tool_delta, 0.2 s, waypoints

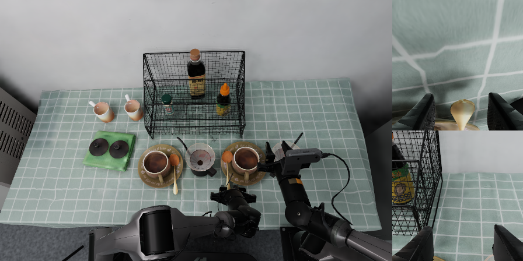R 210 689 273, -7 33 94, 100 1 7, 42. L 73 845 177, -11 82 55, -99 -16 3, 36. Camera 873, -4 90 43, 100 5 0

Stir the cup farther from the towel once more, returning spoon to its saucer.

R500500500500500500499 L502500506500501500496
